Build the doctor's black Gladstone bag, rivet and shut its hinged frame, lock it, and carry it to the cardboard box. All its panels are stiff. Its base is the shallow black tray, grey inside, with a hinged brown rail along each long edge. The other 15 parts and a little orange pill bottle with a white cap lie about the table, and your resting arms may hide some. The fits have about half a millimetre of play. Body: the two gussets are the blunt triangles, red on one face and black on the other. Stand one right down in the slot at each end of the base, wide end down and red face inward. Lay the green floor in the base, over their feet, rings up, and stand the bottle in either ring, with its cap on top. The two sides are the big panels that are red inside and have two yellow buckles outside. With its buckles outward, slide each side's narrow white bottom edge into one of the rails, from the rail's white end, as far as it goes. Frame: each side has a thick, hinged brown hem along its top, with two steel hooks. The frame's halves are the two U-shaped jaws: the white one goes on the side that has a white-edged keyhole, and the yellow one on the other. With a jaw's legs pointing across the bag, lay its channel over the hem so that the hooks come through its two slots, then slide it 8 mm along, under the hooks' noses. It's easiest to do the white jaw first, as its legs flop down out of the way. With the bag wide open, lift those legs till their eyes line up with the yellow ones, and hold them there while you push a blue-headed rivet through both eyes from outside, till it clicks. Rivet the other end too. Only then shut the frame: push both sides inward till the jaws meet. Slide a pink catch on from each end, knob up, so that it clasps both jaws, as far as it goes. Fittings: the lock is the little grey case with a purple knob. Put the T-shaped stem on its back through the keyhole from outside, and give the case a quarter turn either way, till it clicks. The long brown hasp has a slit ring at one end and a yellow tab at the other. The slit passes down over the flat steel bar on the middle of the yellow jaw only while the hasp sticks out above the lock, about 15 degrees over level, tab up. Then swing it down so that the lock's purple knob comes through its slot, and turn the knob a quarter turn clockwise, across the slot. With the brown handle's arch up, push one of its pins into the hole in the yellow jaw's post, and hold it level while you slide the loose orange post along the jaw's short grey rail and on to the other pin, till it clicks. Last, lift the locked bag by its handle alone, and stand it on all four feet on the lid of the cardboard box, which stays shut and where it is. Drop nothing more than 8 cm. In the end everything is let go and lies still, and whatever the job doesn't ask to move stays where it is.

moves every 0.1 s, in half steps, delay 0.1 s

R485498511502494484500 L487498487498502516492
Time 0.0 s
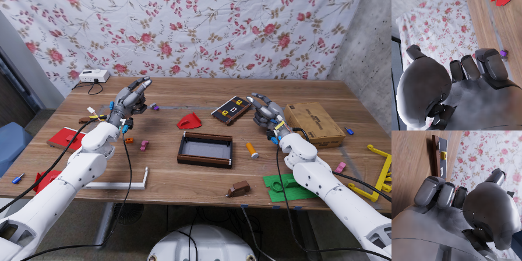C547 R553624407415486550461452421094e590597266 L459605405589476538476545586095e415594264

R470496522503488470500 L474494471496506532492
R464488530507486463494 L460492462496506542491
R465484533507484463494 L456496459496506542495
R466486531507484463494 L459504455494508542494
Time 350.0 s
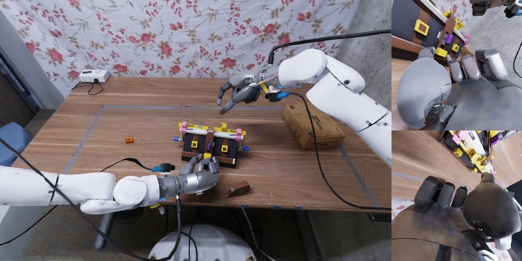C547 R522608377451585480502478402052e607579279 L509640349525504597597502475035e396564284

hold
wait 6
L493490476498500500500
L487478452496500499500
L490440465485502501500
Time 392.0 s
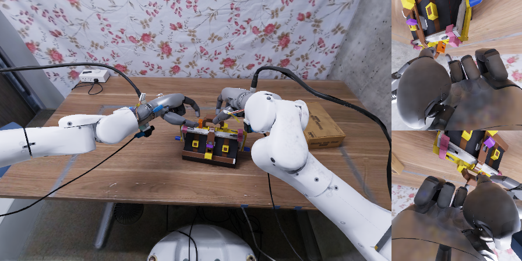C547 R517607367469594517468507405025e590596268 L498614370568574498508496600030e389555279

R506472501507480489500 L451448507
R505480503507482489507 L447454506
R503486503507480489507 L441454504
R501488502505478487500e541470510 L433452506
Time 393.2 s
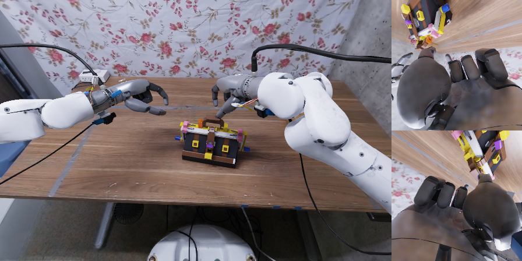C547 R517602367480597516501516401035e604586271 L474606372568574498508495600030e382545270

R500496502504484493500 L492506498e500510492
R498494501508470485500 L497502497e500510492
R505492505509466481507 L499506496
R506492508509468481507 L501508496
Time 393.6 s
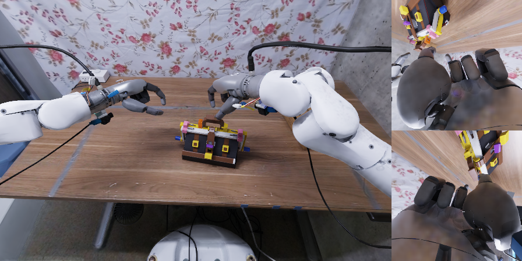C547 R515602366484597516517518403036e608582272 L472606372568574499508494600030e382546269

R506492510511468482507
R504492507511466482500
R504492507511466482505
R504492509511468482500
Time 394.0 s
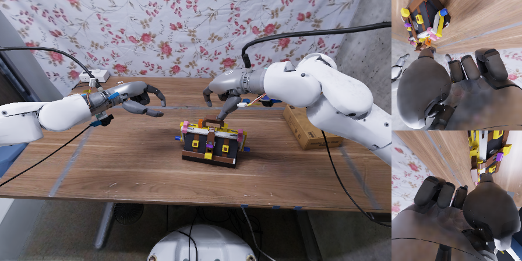C547 R515601365492598519542520412044e613575276 L472607372567574499508495600030e382547269

R502494507509468481506
R501494506509466481505
R501490506509466481506
R499490506508466483500
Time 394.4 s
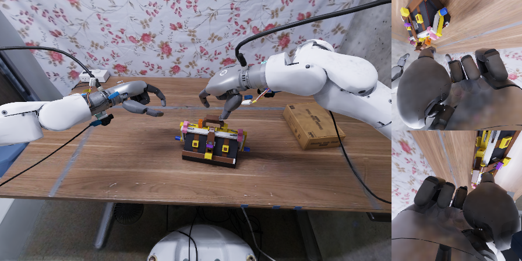C547 R515601365501597524567517428051e614568282 L472607372567574499508495600031e382547269

R496490507510466484505
R496490507510466484500
R495490505508466483506
R494490507508466483505
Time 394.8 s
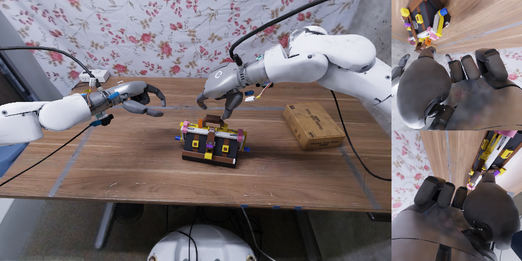C547 R515601365506595530584511447056e612563289 L472607372567574499508495600031e382547269

R494488507510466484506
R494488507510466484505
R493488504510466484506
R491488504509466481505 Le499510494
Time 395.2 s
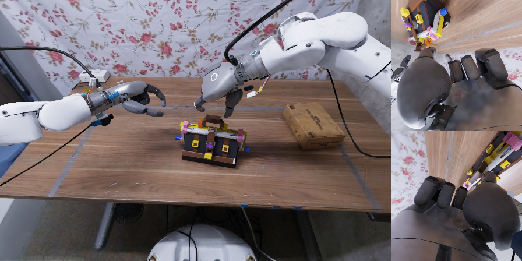C547 R515601365509592537595503470063e608558296 L472607372567574499508495600031e382547269

R493490504505480489500 Le499510494
R492490506502492499500
R497496503 L499504498
hold
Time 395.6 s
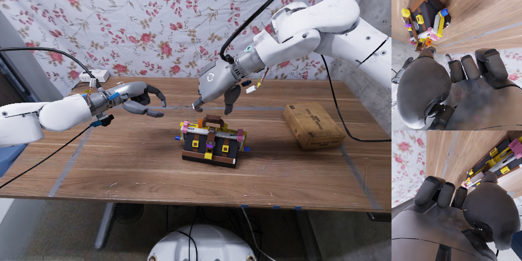C547 R514600366510591540598499478065e606555300 L473607372567574498508495600031e382548269

L499496504
hold
hold
hold
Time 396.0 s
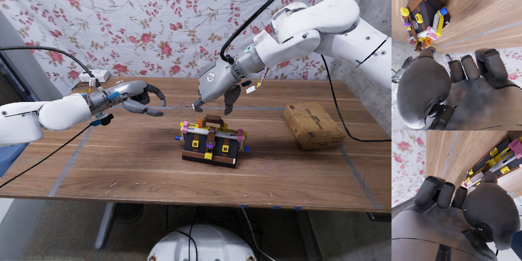C547 R514600366510591540598499479065e606555300 L472607372567574499508495600031e382548269

hold
hold
R502516500
R503530503502502499500
R504536501
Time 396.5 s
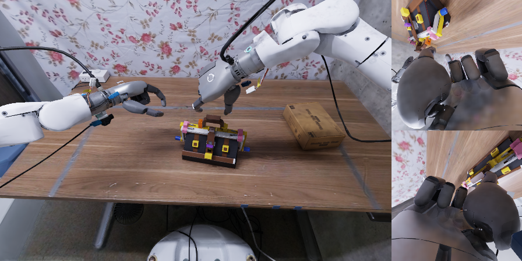C547 R514601366510591541598499478065e606555300 L473607372567574499508495600031e382548269

R500530498
R502522500
R501520502
R501516502
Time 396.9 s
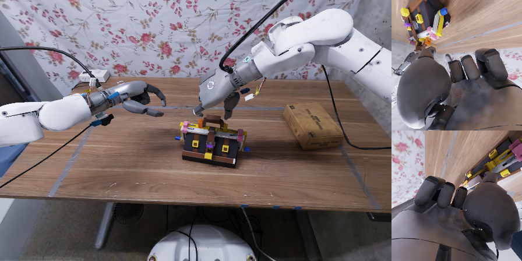C547 R515606367511590541598499478065e605558299 L473607372567574499508495600031e382548269

R500514502
R501514504
R501516504
R502514500
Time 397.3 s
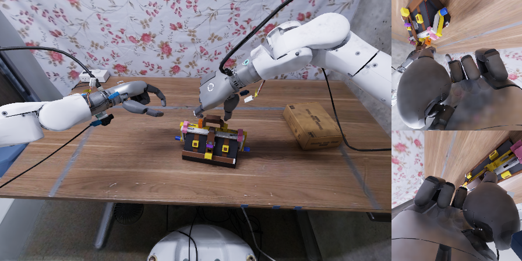C547 R515608368510590541597499478065e605559299 L473607372567574499508495600031e382548269

R500508498500500500460
R500504498500500500460
R500504498500500500460
R502504499498500500461
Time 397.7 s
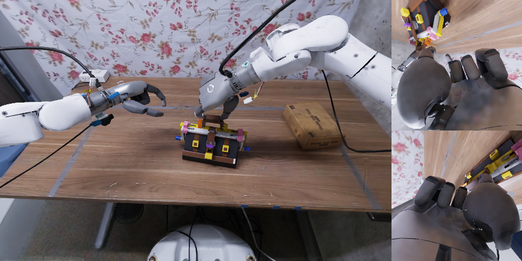C547 R515609368510590541598499478042e605559299 L473607372567574499508495600031e382548269

R502504499498500500461
R502504499500500500461
hold
hold
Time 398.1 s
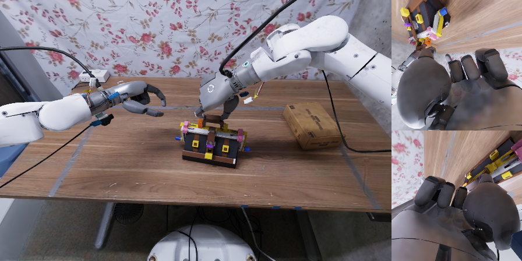C547 R515609368510591541598499478042e605559299 L473607372567574499508495600031e382548269

hold
hold
R500494498
R500486498
R500476500
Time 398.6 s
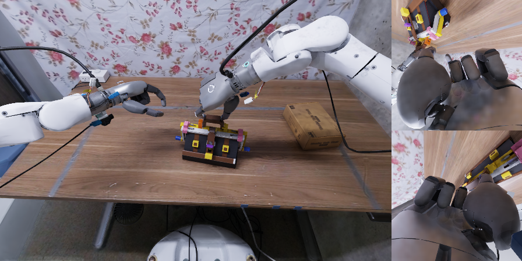C547 R515609368510591541597499478042e605559299 L473607372567574499508495600031e382548269

R500468502
R497456505
R494444507
R491452510
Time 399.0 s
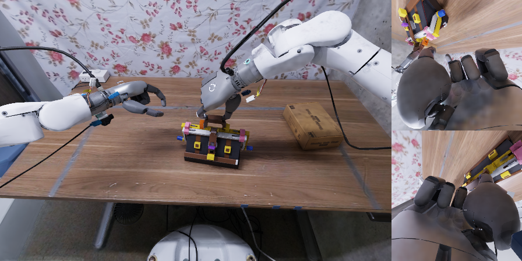C547 R516607366512591539598497478042e605558299 L473607372567574499508495600031e382548269

R488460514505500505490
R487470509
R488472507
R488472507
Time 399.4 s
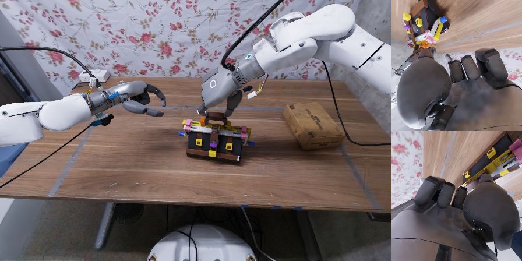C547 R517605367513591540597496478042e605556300 L473607372567574499508495600031e382548269

R488472507
R488476507
R492484506
R497492503
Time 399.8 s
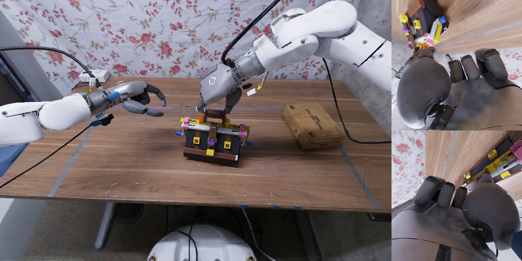C547 R516602368511591541598498478042e605556300 L473607372567574499508495600031e382548269

R498496501
hold
hold
hold
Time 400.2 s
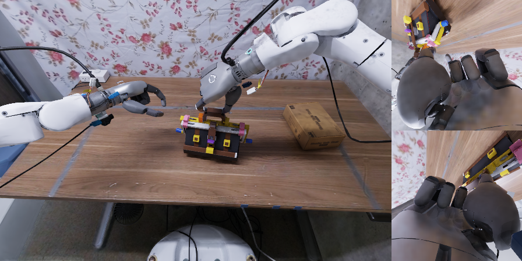C547 R515602368511591541598499478042e605556300 L473607372567574499508495600031e382548269

hold
hold
hold
hold
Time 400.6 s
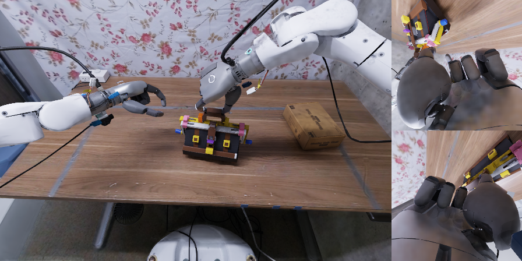C547 R515602368510591541598499478042e605556300 L473607372567574499508495600031e382548269

hold
hold
hold
hold
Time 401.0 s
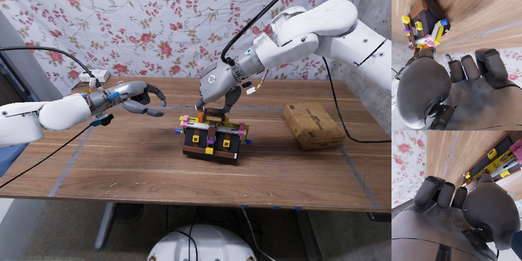C547 R515602368510591541598499478042e605556300 L473607372567574499508495600031e382548269

hold
hold
hold
hold
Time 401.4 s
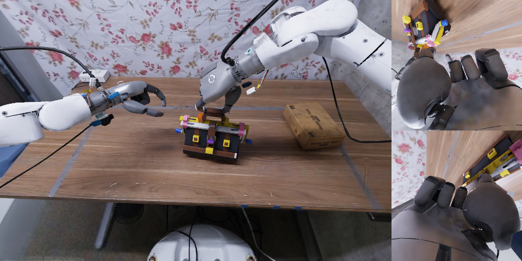C547 R515602368510591541598499478042e605556300 L473607372567574499508495600031e382548269

hold
hold
hold
hold
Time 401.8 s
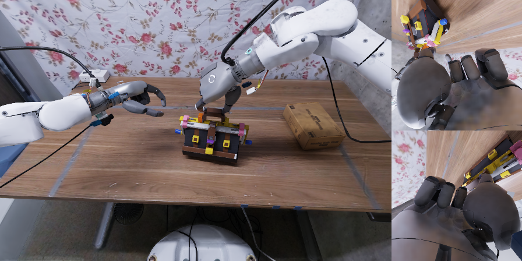C547 R515602368510591541598499478042e605556300 L473607372567574499508495600031e382548269

hold
hold
hold
hold
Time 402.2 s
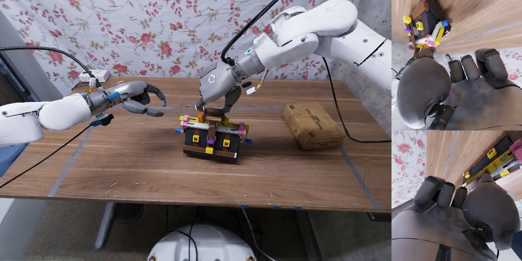C547 R515602368510591541598499478042e605556300 L473607372567574499508495600031e382548269

hold
hold
hold
hold
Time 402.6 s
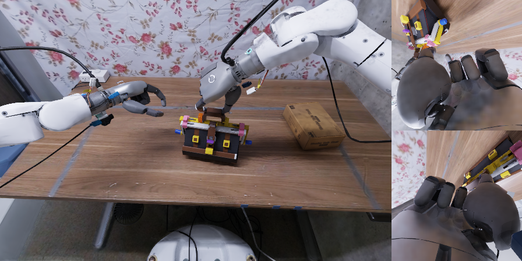C547 R515602368510591541598499478042e605556300 L473607372567574499508495600031e382548269

hold
hold
hold
hold
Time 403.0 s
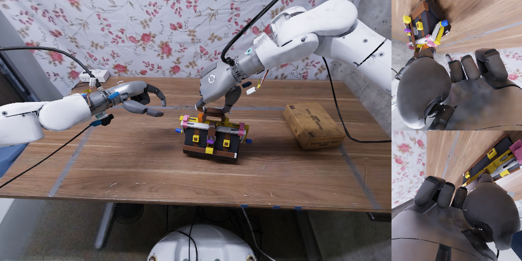C547 R515602368510591541598499478042e605555300 L473607372567574499508495600031e382548269

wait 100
R500496500
R500490500
R504480501500502500490
R510472502
R521468507500506498490
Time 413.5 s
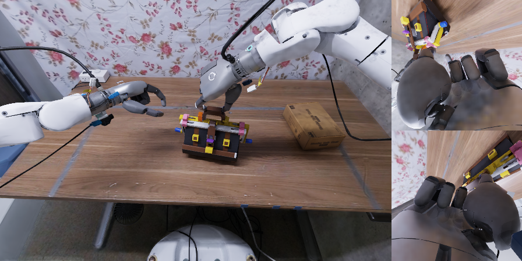C547 R515600368510591540597499478042e606554301 L472607372567574499508495600031e382548269

R531464509500510498490
R544462515502516500490
R555462517502518500490
R569468521500522498490
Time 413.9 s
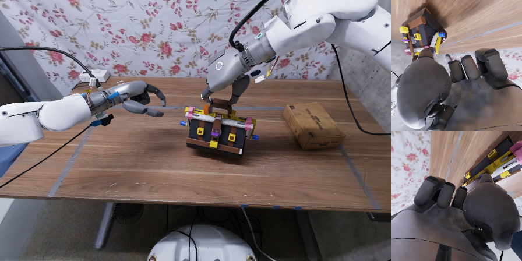C547 R521593369513591539596499470042e609551299 L472607372567574499508495600031e382548269

R575476520500524498490
R558484516502518499490
R556490514500520500490
R565498513498522500490
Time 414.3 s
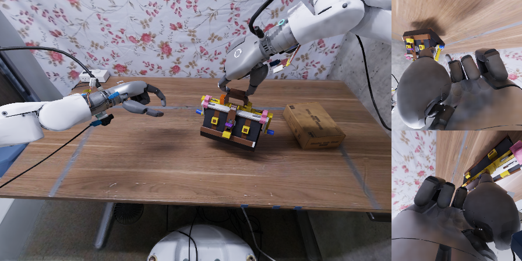C547 R534588373519591537590499456042e616547294 L472607372567574499508495600031e382548269

R568498516500522498490
R570500515500522498490
R570498515500524500490
R570500517500524500490
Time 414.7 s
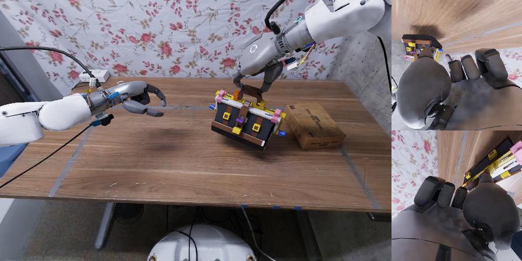C547 R545587376524591535583499445042e620546289 L472607372567574499508495600031e382548269

R572502515498524500490
R574500516498526500490
R570500517500524498490
R572500515500524498490
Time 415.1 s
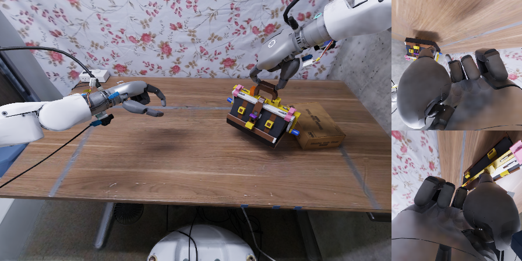C547 R558587379529591530573499432042e623544284 L472607372567574499508495600031e382548269

R574500516500524498490
R572498515499524498490
R572498515499524498490
R576498518500526500490
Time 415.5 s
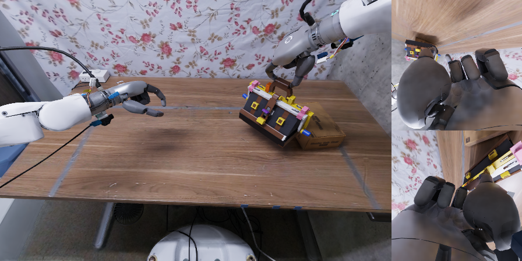C547 R570586382534591525562498421042e626543280 L472607372567574499508495600031e382548269

R572498517500524500490e506508485
R574498516500524498490e503512488
R574500516500526498490
R569502514500524500490
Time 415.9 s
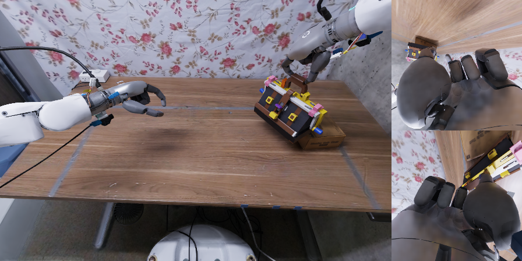C547 R583585385537591519548499412042e627543277 L472607372567574499508495600031e382548269

R572500515499524498490
R580498517499524498490
R572494517500522498490
R573494520502524499490e498514500
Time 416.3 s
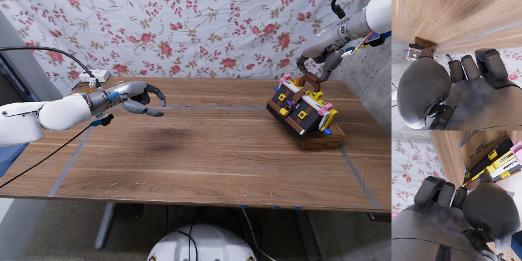C547 R595586388539591512534498406042e627543276 L472607372567574499508495600031e382548269

R580496519503526497490e495518503
R558502514500518498490
R550512508498516500490
R555514511500518500490
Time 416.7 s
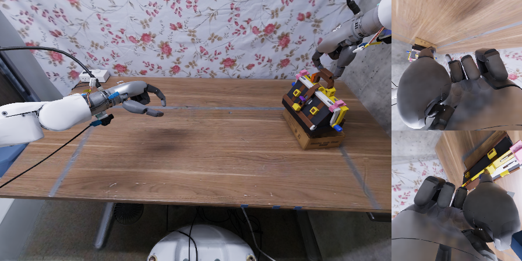C547 R608585392541591507519498402042e627545277 L472607372567574499508495600031e382548269

R555514511500518498490
R543516508499512498490
R532518506499508498490
R524516504500506498490
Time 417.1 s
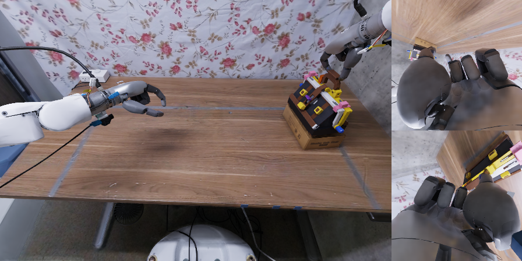C547 R615588394541591503511498401042e626546277 L472607372567574499508495600031e382548269

R514510503
R511510498e496514499
R511512497e496516499
R507514498
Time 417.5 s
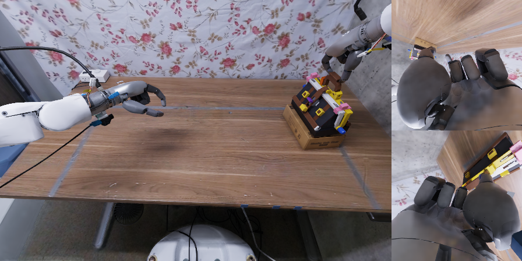C547 R616590394541591503509499400042e626547277 L472607372567574499508495600031e382548269

R507514498
R509510498
R512508501
R516508502
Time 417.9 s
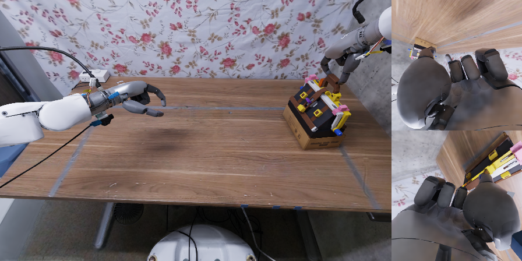C547 R616592394541591503509499400042e625549277 L472607372567574499508495600031e382548269

R520510503
R520510503
R522510501
R523512499
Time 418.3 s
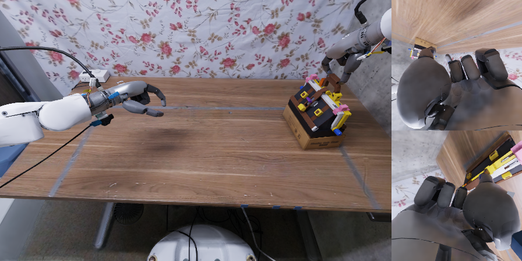C547 R618592395540591504509500400042e625549277 L472607372567574499508495600031e382548269

R519512498
R515512495
R514512495
R512512495e498508501
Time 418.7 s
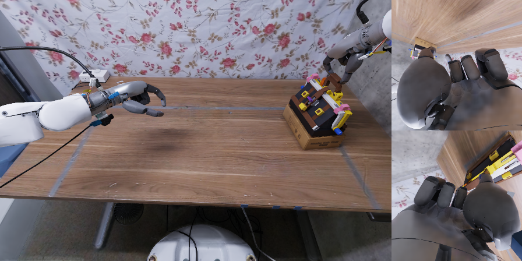C547 R619592396540591504509500400042e625549277 L472607372567574499508495600031e382548269

R512512495
R512512495
R510510494
R510510494
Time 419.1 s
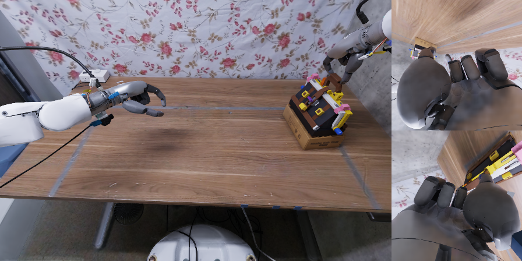C547 R619592396541591504509500400042e625549278 L472607372567574499508495600031e382548269

R508508494
R505508495
R505508495
R505508495
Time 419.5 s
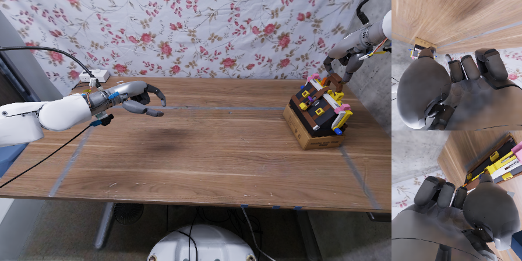C547 R620592396541591504509500400042e625549278 L472607372567574499508495600031e382548269

R505506495498500500528
R505506495498500500528
R503506495496502499524
R492504500498500500505
R489500503
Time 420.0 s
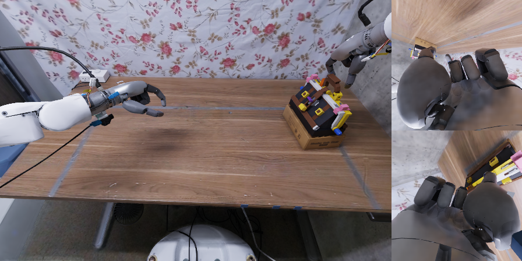C547 R622593395543590502508498400062e625549277 L472607372567574499508495600031e382548269

R493498502
R496498501
hold
hold
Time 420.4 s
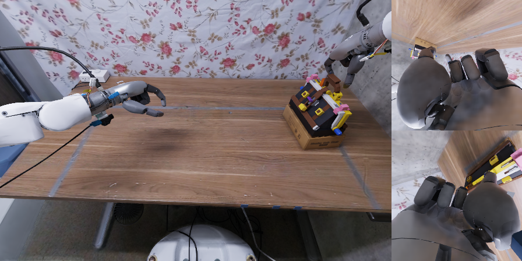C547 R621593395543590502508499400063e625550278 L472607372567574499508495600031e382548269

hold
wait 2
R488478499
R478456499
R471438501
